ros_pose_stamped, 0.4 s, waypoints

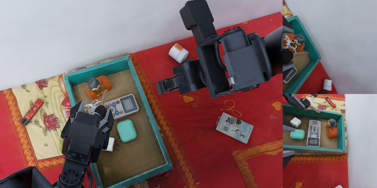R 374 -92 201, 27 41 -87, 13 -91 -39, 36. L 387 80 144, 79 -38 -48, -51 -84 -18, 55. Camera 145 44 840, 34 -11 -94, -30 -95 0
right_pose: {position: {x: 0.3737, y: -0.0920, z: 0.2012}, orientation: {x: -0.966, y: -0.037, z: -0.149, w: 0.208}}
right_gripper: {position: 0.0357}
left_pose: {position: {x: 0.3867, y: 0.0802, z: 0.1439}, orientation: {x: 0.816, y: -0.275, z: 0.505, w: 0.062}}
left_gripper: {position: 0.0553}

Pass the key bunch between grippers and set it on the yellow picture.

right_pose: {position: {x: 0.3249, y: -0.1862, z: 0.1480}, orientation: {x: -0.954, y: -0.199, z: -0.166, w: 0.152}}
right_gripper: {position: 0.0646}
left_pose: {position: {x: 0.4228, y: 0.1858, z: 0.1016}, orientation: {x: 0.778, y: -0.413, z: 0.438, w: 0.178}}
left_gripper: {position: 0.0405}
